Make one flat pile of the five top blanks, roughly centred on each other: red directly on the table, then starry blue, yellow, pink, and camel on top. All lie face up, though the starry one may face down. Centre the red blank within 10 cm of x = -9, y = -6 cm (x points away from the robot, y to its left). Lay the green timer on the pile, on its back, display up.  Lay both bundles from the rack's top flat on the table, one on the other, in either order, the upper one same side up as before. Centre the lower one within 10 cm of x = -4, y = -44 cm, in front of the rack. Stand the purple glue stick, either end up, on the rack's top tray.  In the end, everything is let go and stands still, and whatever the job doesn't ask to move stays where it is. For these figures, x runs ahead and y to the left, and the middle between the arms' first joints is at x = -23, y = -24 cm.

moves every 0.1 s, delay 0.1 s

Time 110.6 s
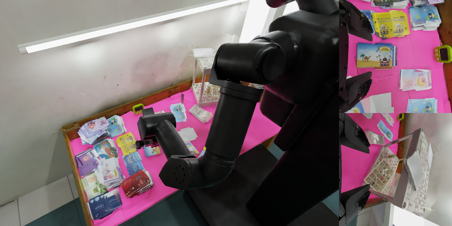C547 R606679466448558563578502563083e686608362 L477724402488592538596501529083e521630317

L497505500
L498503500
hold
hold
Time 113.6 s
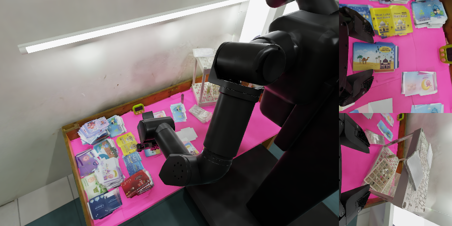C547 R606679466448558563578502563083e686608362 L476730403488592537596501528073e521631319

L501501500500500499494
L501501500500500500494
L501501500500500500504
L501500500
L501493500
L501487500
L499490500
L497496500
hold
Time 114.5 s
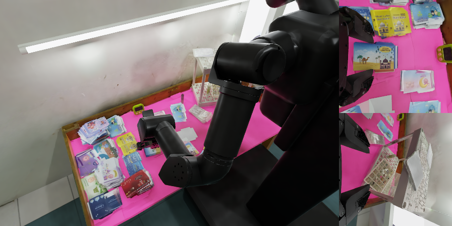C547 R606679466448558563578502563083e686608362 L477727403489592537596501528073e521630318

hold
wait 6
L511482499
L521464497
L531472497501506500500
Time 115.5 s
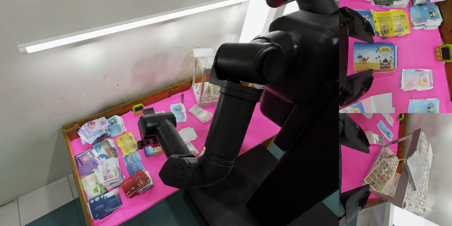C547 R606679466448558563578502563083e686608362 L480720402488592537596501528072e521629315

L535488495501512500500
L528498493499510499500
L528500493499511500500
L533500494501513500500
